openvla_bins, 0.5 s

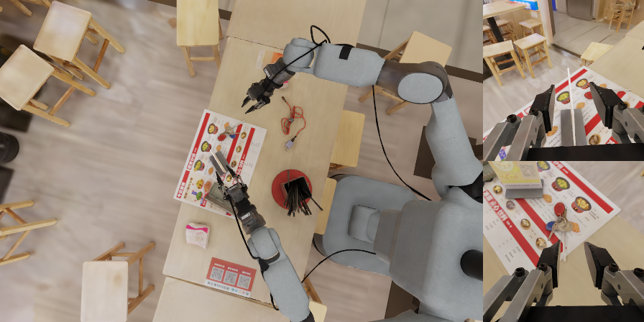R 15 -208 1024, -55 41 73, -53 -85 8, 30. L -70 35 941, -48 -74 48, 85 -52 4, 39. Camera 1142, 0 -9 -100

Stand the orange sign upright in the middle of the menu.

128 128 128 128 128 128 76 129 128 130 128 128 128 100
